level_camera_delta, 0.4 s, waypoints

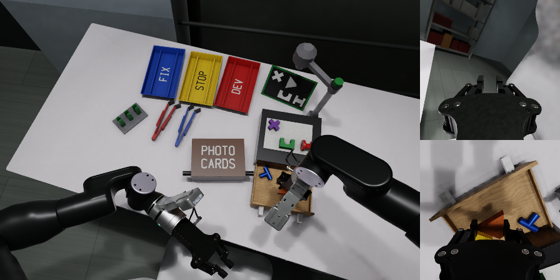R 217 782 160, 0 100 -1, -78 1 63, 36. L 32 687 -29, 76 1 -65, -57 -46 -68, 20. Camera 855, 0 93 37, 100 0 0

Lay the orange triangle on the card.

R507469556502554499464 L500500500500500500501
